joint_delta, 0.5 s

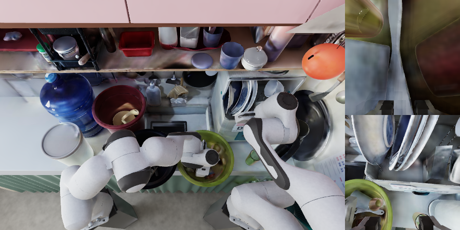R joints -45 -55 -7 -159 -6 120 43, 326 -392 403, 27 2 -96, 9 -100 1, 39. L joints -15 37 4 -112 28 146 48, 254 -170 52, 28 10 -95, -96 11 -27, 22. Camera -135 -12 1233, 51 0 -86, 0 -100 0

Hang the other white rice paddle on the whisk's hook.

R500500500500500500500499 L500518507497506535491501
